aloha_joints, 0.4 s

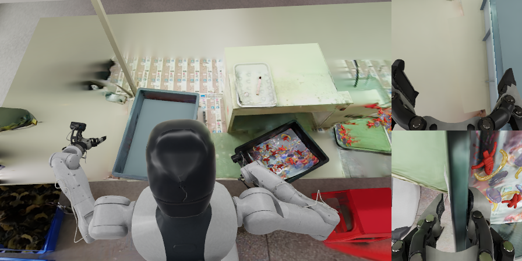R joints -103 -24 72 -126 -52 22 67, 257 -335 54, 25 -11 -96, 39 -90 21, 29. L joints 84 -62 -125 -97 47 -36 -60, 457 502 232, 80 -15 -58, -18 -98 1, 121. Camera -87 -46 1289, 46 0 -89, -5 -100 -2
[1.472, -1.076, -2.177, -1.686, 0.814, -0.622, -1.044, 1.00, -1.806, -0.418, 1.260, -2.204, -0.915, 0.386, 1.175, 0.24]

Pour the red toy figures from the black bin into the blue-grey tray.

[1.472, -1.076, -2.177, -1.686, 0.814, -0.622, -1.044, 1.00, -1.776, -0.450, 1.225, -2.159, -0.938, 0.364, 1.170, 0.24]
